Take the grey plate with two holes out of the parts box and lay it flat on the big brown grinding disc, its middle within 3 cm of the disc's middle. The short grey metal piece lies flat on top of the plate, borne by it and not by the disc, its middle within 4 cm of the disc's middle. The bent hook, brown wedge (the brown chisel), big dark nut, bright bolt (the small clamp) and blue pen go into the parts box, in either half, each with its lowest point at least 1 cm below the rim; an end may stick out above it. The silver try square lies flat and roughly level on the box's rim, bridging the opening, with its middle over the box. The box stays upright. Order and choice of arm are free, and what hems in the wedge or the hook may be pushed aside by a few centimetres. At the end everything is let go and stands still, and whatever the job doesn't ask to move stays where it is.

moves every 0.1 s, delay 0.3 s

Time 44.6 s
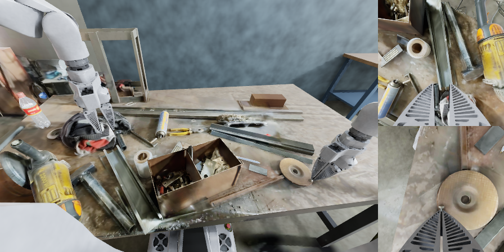C539 R637650345489599496466500594000e628542272 L417599366497600505413500450033e400475293 E500539

R496500501500499501505
R496500501500500501505
R497500501500500501505
R497500501501500501505
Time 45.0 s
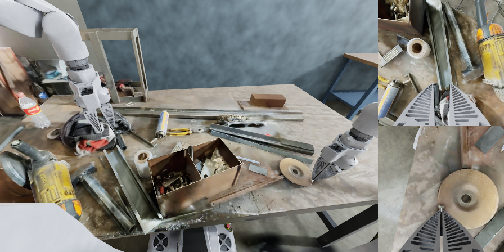C539 R638651345489599496466500594000e628542273 L417599366497600505413500450033e400475293 E500539

R497499501501500500523
R497499500500500500523
R495500499500500500514
R492501497
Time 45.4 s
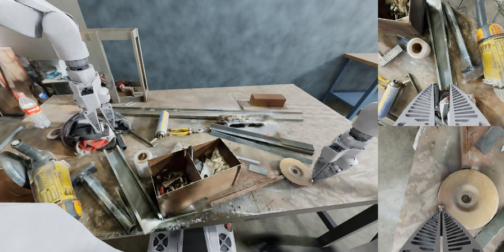C539 R637650345488599496466500594005e628542273 L417599366497600505413500450033e400475293 E500539

R490501496
R490502496
R493502498
R496501499
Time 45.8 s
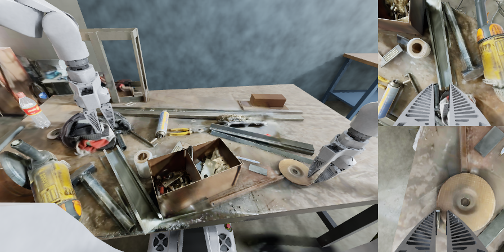C539 R635650344489599496466500594023e629542271 L417599366497600505413500450033e400475293 E500539

R498501500
hold
hold
hold
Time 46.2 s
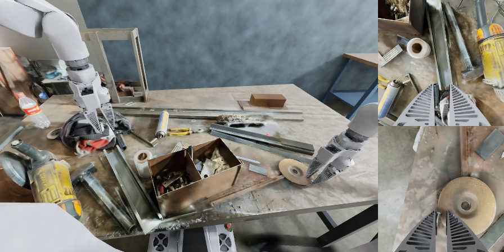C539 R633651344489599496466500594023e629541270 L417599366497600505413500450033e400475293 E500539

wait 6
R495500498
R490501497
R493501497500500500483
R498501498500500500483
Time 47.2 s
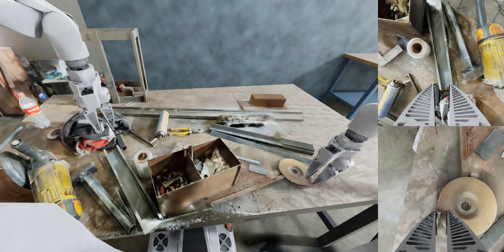C539 R633651343489599496466500594023e630541269 L417599366497600505413500450034e400475293 E500539

R500501499500500500492
R500500500500500500493
R500500500500500500493
hold
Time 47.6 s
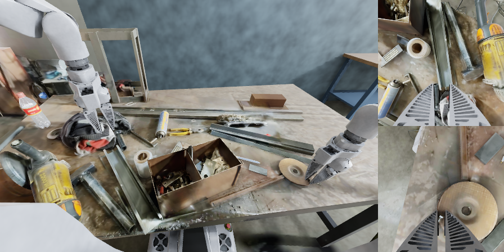C539 R631651343488599496466500594014e630540268 L417599366497600505413500450034e400475293 E500539

R501491500
R502481501
R496476502
R489476505
R474475506
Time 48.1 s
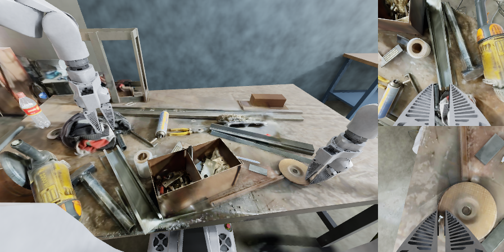C539 R631650342488599496466500594014e630540268 L417599366497600505413500450034e400475293 E500539

R462472508
R450469507
R444472500
R441479492
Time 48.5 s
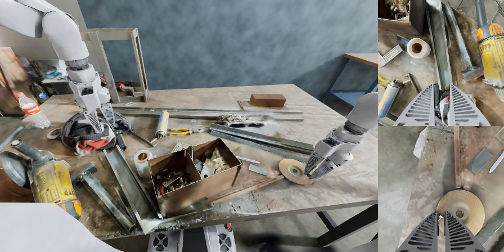C539 R623640344488599496466499594014e631537266 L417599366497600505413500450034e400475293 E500539

R441475496498499500490
R438456515503495500490
R431445526505492500490e495467533
R424444525505488501490e491464541
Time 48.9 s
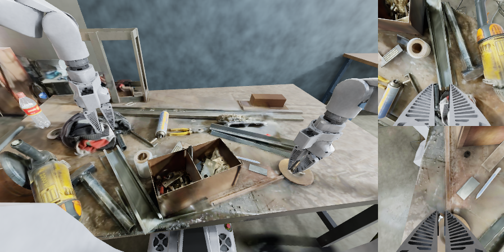C539 R603633342488599492466503594014e631536268 L417599366497600505413500450034e400475293 E500539

R423444524505485500490e488462547
R426448523505484500490e484465549
R433458517504485500490
R436471508501485500490
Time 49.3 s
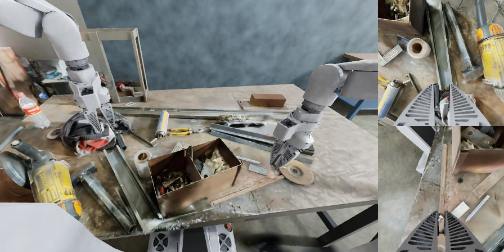C539 R579622343487599490457503590014e629528277 L417599366497600505413500450034e400475293 E500539

R435475504500485500490
R436479501500486500490
R435480499500486500490
R434484496500486500490e458477539
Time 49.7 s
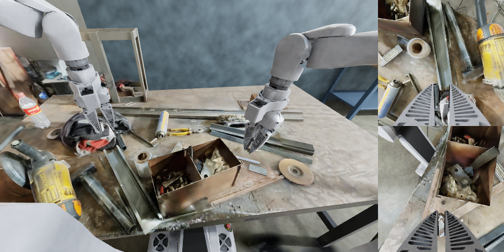C539 R552607348488599491440500580014e621518295 L417599366497600505413500450034e400475293 E500539

R434487494500486500490e454478536
R434489494501485500490
R432491491500485501490
R433500482499488501490
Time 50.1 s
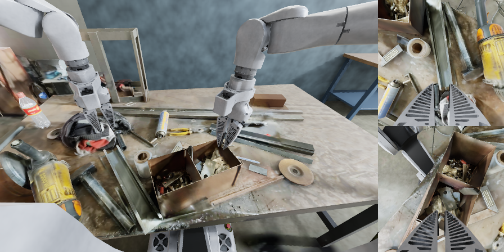C539 R527601346489599487426500568014e606512311 L417599366497600505413500450034e400475293 E500539

R435505476500490500490e447491520
R446517470500494500490e455491514
R457525470501496499490
R473542472
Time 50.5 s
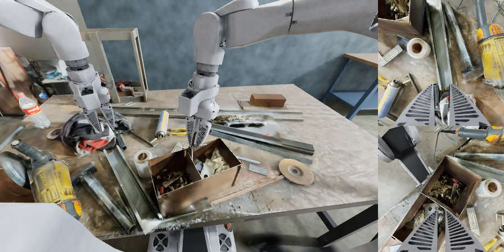C539 R501599342490598485416499554014e588509321 L417599366497600505413500450034e400475293 E500539

R482556474
R492564482
R495565487
R498557493
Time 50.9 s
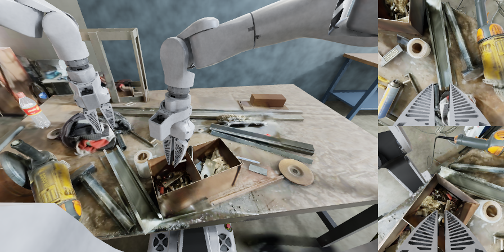C539 R485611331490598485414499551014e574510325 L417599366497600505413500450034e400475293 E500539

R498548496
R498534499
R498524499
R499512500
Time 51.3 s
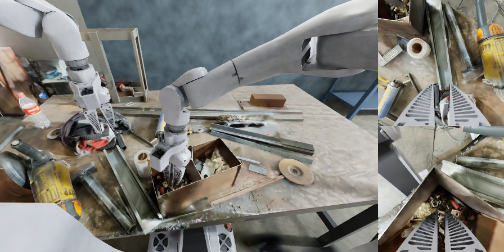C539 R484635327491598485414500551014e570523325 L417599366497600505413500450034e400475293 E500539

R500504500
R499500501
hold
hold
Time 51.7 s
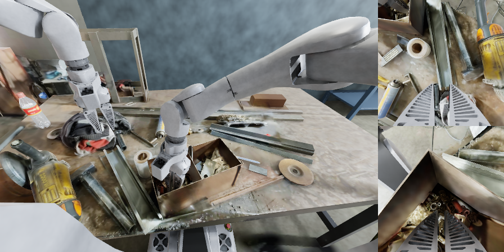C539 R484643326491598485414500551014e569528325 L417599366497600505413500450034e400475293 E500539

hold
hold
hold
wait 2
R500500500500500500514
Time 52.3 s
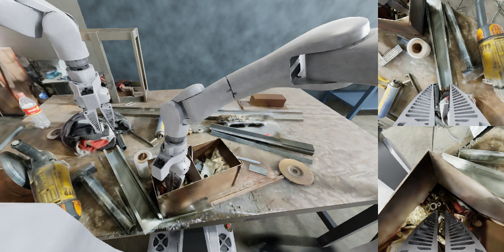C539 R483643326491598485414500550014e569528325 L417599366497600505413500450034e400475293 E500539

R501499500500500500514
R501489500500500500512
R500479500
R503461503
R508448505
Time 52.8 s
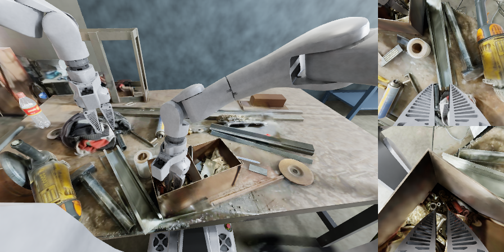C539 R483643326491598485413500550024e569527325 L417599366497600505413500450034e400475293 E500539

R516439510502501499505
R523436513504500498505
R533440518509497496518
R540445521514494494516
